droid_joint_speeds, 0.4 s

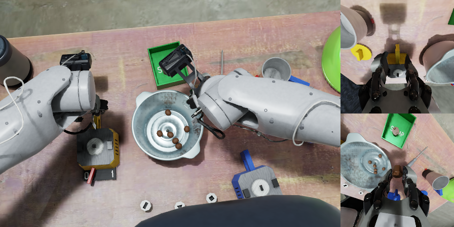R joints -12 -59 -7 -94 -17 34 54, 453 -68 145, 35 13 -93, 56 -82 9, 27. L joints 22 -53 -2 -80 1 40 -56, 440 201 95, 9 0 -100, -3 -100 0, 40. Camera 194 27 1082, 22 -2 -98, -9 -100 0

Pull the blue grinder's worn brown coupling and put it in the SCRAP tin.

[-0.20, -0.33, 0.23, 0.57, -0.08, -0.03, -0.23, 1.00, 0.00, 0.00, 0.00, 0.00, 0.00, 0.00, 0.00, 0.66]
